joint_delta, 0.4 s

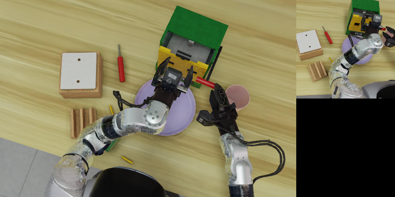R joints -13 -42 16 -8 -38 -7 17, 362 -119 165, 85 48 -20, -25 3 -97, 35. L joints -45 9 -32 -20 -55 49 66, 374 -5 238, 97 -11 -21, 11 99 0, 57. Camera 73 -18 978, 25 8 -97, 31 -95 0

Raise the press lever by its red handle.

R448526528552495501507499 L500500500500500500500501
